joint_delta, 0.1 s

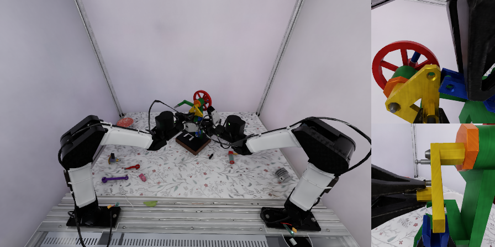R joints 42 100 48 48 -8 0, 372 -59 227, 68 73 -5, 73 -68 0, 18. L joints -50 109 66 42 -9 80, 382 -18 261, 76 -65 0, -10 -12 -99, 14. Camera -176 4 666, 77 2 -64, 1 -100 -2

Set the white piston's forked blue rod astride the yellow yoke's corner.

R497483510479491494496 L507498495506512544486
